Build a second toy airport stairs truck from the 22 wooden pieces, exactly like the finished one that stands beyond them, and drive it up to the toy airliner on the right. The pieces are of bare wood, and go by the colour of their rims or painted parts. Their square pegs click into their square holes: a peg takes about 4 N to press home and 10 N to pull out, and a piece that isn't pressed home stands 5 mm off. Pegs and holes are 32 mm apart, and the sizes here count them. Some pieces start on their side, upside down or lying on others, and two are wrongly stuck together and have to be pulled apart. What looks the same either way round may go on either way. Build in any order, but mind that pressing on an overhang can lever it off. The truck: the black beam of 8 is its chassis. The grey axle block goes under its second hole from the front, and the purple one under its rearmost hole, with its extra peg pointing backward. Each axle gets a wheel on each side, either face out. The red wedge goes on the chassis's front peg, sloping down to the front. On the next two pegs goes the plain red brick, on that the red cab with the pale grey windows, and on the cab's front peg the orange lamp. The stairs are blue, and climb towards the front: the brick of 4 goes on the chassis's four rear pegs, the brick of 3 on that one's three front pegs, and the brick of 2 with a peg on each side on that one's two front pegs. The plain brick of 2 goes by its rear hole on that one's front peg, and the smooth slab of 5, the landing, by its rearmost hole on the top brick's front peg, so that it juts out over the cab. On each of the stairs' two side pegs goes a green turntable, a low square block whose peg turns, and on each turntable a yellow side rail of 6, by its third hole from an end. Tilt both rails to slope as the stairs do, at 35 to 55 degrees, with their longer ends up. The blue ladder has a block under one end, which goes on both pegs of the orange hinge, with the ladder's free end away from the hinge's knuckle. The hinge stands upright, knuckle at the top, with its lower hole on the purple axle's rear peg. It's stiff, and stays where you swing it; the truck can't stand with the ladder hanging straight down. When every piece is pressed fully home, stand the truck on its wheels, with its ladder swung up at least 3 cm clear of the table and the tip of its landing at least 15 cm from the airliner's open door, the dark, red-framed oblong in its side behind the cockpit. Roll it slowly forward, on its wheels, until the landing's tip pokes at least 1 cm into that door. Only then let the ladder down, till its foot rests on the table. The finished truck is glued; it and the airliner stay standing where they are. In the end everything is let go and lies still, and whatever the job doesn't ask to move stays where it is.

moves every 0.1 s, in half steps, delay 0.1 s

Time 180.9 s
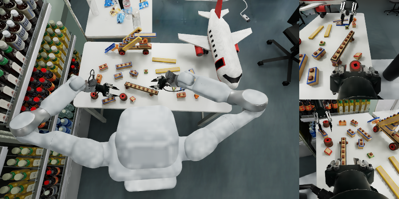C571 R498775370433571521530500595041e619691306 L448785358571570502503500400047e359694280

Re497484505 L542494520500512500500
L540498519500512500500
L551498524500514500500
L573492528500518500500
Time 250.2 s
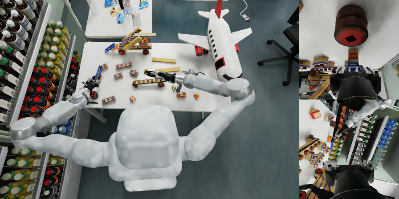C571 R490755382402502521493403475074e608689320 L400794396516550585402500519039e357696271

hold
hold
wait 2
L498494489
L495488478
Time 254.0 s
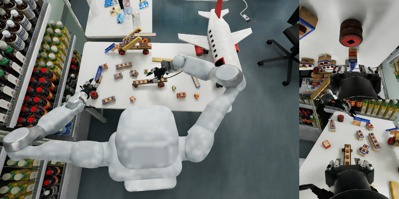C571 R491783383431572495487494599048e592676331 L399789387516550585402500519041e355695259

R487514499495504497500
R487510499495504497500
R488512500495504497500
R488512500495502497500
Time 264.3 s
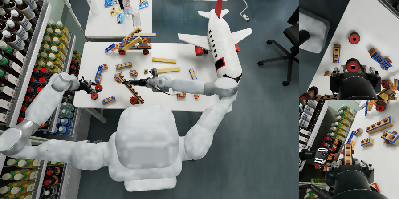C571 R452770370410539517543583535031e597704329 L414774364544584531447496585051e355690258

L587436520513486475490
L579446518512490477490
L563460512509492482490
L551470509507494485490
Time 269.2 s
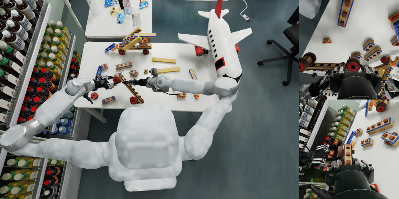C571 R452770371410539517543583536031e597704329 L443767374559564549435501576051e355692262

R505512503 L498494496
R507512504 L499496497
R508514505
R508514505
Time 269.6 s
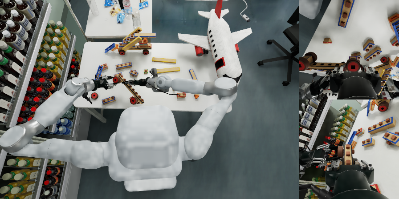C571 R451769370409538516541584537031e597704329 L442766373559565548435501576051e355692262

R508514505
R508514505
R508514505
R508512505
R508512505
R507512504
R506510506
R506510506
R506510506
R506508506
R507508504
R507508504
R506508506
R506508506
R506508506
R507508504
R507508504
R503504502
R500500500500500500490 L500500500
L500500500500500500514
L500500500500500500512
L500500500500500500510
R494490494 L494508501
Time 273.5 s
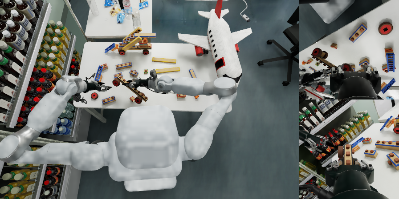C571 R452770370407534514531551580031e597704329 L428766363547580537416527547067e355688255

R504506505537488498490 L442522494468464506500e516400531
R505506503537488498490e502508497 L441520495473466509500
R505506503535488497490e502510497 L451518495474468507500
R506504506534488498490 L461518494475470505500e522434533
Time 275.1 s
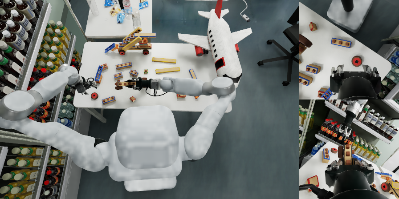C571 R454772370404525512498450587031e596705330 L397782358507600505418509443067e378646286

R505506503520496499490e504514493 L489532498493486507500
R506502506514498500490 L497526498497490505500e500516519
R506500506513498501490 L498520499498492503500e497514512
R504502505511498502490 L502516501497492501500
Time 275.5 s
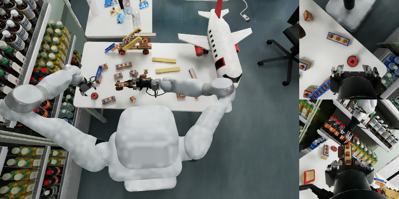C571 R454772370403523512494437577031e596707329 L395788357501600501425501434067e381648293

R505504503507500500490 L499514502497494501500
R505504503520496499490 L501506503
R504504500534492498490
R505506503536492499490
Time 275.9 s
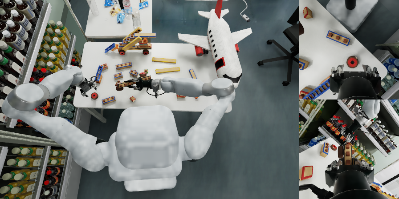C571 R454772370403522512492428569031e596707329 L394790357500600500427500432067e381649295

R505508503536492499490
R506508502536492499490
R506506502537492498490
R504508500537492498490e504518493
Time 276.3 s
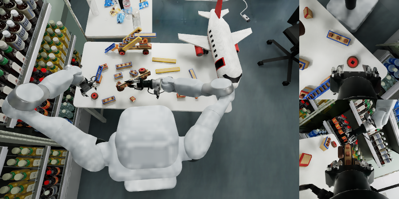C571 R455773370403520511488412545031e595708329 L395790357500600500427500432067e381649295

R503506502536492499490e504520493
R507504507537494502490
R508504510538494500490
R506506506537494498490
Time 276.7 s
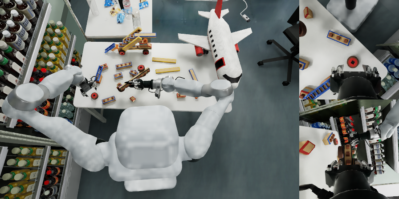C571 R455773370402517510485403518031e596710329 L395790357500600500427500432067e381649295

R503506502537494498490
R503504502522496500490
R503502502
hold
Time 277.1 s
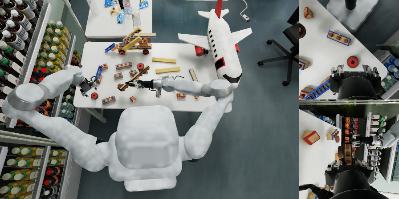C571 R456774371402516510484401498031e595711329 L395790357500600500427500432067e381649295

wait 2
L501520498
L501538498
L500532496
L498526499
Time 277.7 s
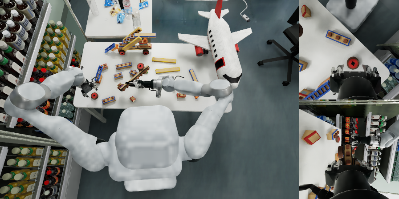C571 R456774371402516510484401498031e595711329 L395795357500600499427500432067e381651297

L498526503
L498530499
L498524499
L499518502
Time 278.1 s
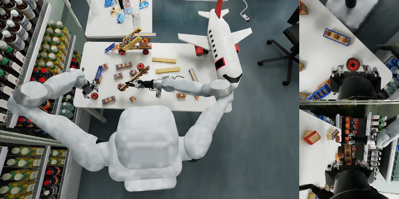C571 R456774371402516510484401498031e595711329 L395800357500600500427500432067e381654299

L499516502
L499516502
L499516502
L499514502
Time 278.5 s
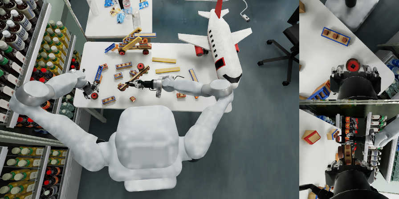C571 R456774371402516510484401498031e595711329 L395803357500600500427500432067e381656301

L499508502502500501460
L499502502502500501460
L501500498500500500460
L500500500500502500460
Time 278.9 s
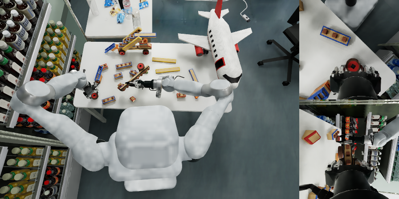C571 R456774371402516510484401498031e595711329 L395804357500600500427500432051e381657301

L500500500500502500460
L500500500500500500460
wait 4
L500478500501496498490
L500454500501494498490
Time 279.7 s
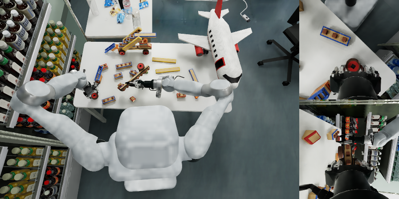C571 R456774371402516510484401498031e595711329 L395802357500600500428500431051e381655300

L527430506500486496490
L556420510500480493490
L578418519503478492490
L585422519503478492490e509470482
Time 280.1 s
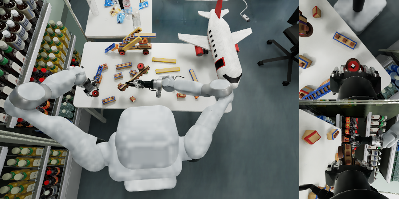C571 R456774371402516510484401498031e595711329 L402790358504600500436502423051e382649296

L592428516500480493490e510476488
L595430518501480491490
L597432519501480491490
L593434517500478493490
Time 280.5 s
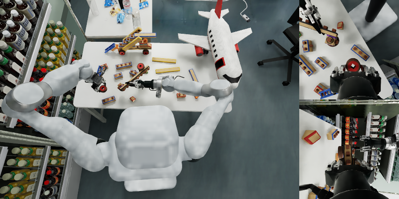C571 R456774371402516510484401498031e595711329 L422774362510599501453506412051e386643294

L595436518500478493490
L597438519498480492490
L570468514499488494490e512500515
L537496512501494498490e500512514
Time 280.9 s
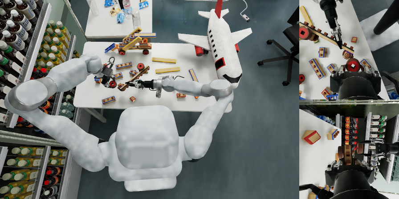C571 R456774371402516510484401498031e595711329 L439764364514599502465507407051e390639296

L522512502499494497490
L521510501
L516508501498498499490
L516508501498498499490
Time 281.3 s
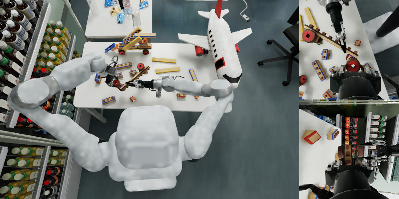C571 R456774371402516510484401498031e595711329 L444765365515599502468507405051e391641298

L514508504501496498490
L514506504
L512504500
L507502500
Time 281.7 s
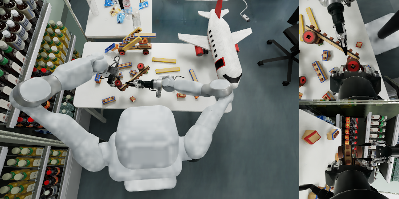C571 R456774371402516510484401498031e595711329 L446766366516599503470507405051e392641299

hold
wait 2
L503506499498496499490
L504510498499494497490
L503510499
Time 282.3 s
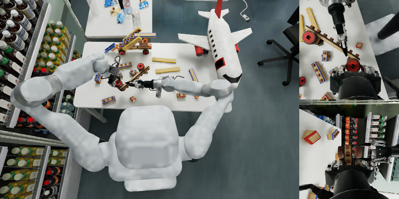C571 R456774371402516510484401498031e595711329 L447767366516599503472508404051e392642300

L501510498
L500510500
L500510500
L500508500
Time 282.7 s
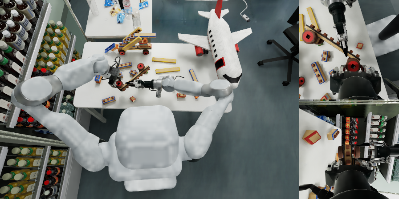C571 R456774371402516510484401498031e595711329 L447768366517599503473508404051e391642301

R497496501 L500504500
R497496501
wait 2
R497496501 L501508498
R497492501 L501514498
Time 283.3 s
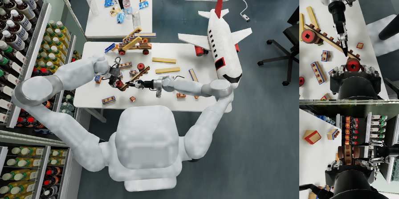C571 R456774371402516510484401498031e595711329 L447769366517599503473508404051e392643301

R496490500501500503490 L502516497
R493484500 L502514494
R494486498 L502510494
R496488500 L502508494
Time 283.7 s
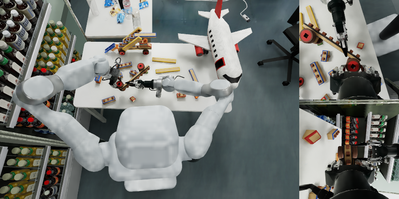C571 R456775371402516510483401498031e595711329 L447771366517599504473508404051e392643302

R496486500 L502506494
R494486498 L502506494
R496492500 L500500496
R498498499 L499496497
R500504500 L499492497
R502508501500500500490 L500492500
R502508501 L500494500
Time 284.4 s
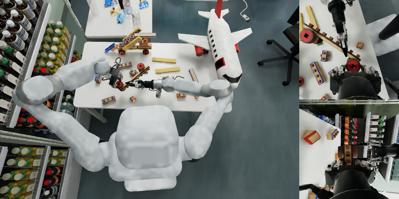C571 R456774371402514510485401498031e595711329 L447770366516599503473508404051e392643302

R503510499 L503496499
R503512499
R503512499
R503512499
R503512499
R503510499
R503510499
R503510499
R503510499
R503508499
R503508499
R503508499
R504508500
R503508499
R503508499
R502504501 L500500500
R500500500500500500490
L500500500500500500514
L500500500500500500511
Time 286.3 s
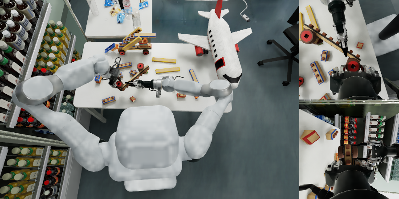C571 R455774371402514510486401498031e595711329 L447770366516599503473507404052e392643301

L500502500500500500510
R500496500 L489506502
R500496500 L490506501
L492504502
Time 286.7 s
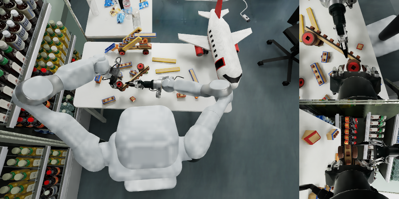C571 R456774371402515510485401498031e595711329 L448769366517598503473508404061e392643301

L494504501
L496490500
L494476498
L491450499
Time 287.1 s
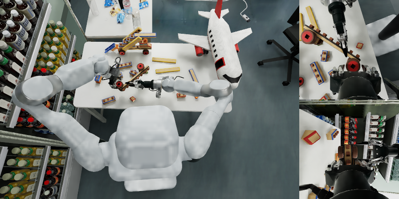C571 R456774371402514510485401498031e595711329 L447769366516599503473507404061e392642301

L491434499
R510496499485504493490 L484448506507512500486
R519492500471506486490 L477468514513524501486
R525480497466506486490 L464496512515530503490e467512474
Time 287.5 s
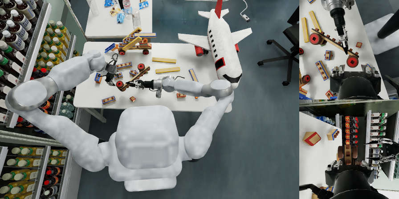C571 R458775371403521511480402509031e597709328 L443759367516599506464511407051e389640294

R527478496468508484490 L460508515517532504500e462520478
R530480493468510484490 L460516515517532504500
R530478491466508486490 L463518514516534505500
R530480491468510484490 L460518515516532505500
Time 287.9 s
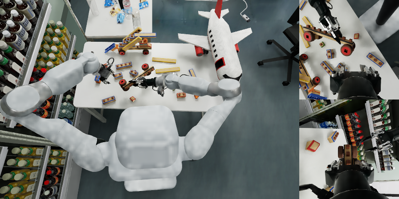C571 R464772371407535511471411535031e603701325 L434761371515598514442520421049e383642290

R529480495469512485490e526474478 L460516515516532505500
R528480494469514485490e526478478 L458518513515532507500
R528478497469516485490 L460518515515532507500
R528474497471516486490 L460518515515530507500e469528482
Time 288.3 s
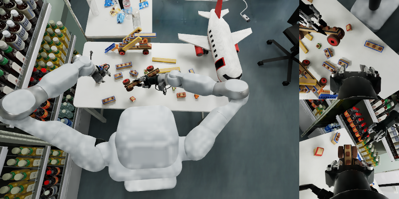C571 R470770370413547511466424556031e607696322 L427764374514597522426525438049e379645287

R528476497472516484490 L459520516515530510500e469532482
R529478495472518484490 L460520517515532510500
R528476497474518485490 L463518517515532510500
R530478498474520485490 L459520516515530510500
